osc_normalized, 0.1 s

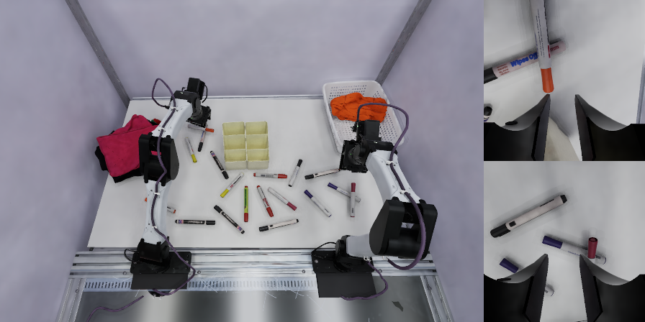R 302 -352 124, 44 -11 -89, -20 -98 2, 34. L 554 181 88, 44 7 -90, 86 -32 39, 28. Camera -160 16 970, 51 1 -86, 0 -100 -2

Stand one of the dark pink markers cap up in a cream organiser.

[-0.027, -0.059, -0.046, 0.002, 0.014, -0.016, 0.18, -0.002, 0.001, -0.006, 0.000, 0.000, 0.000, 0.36]
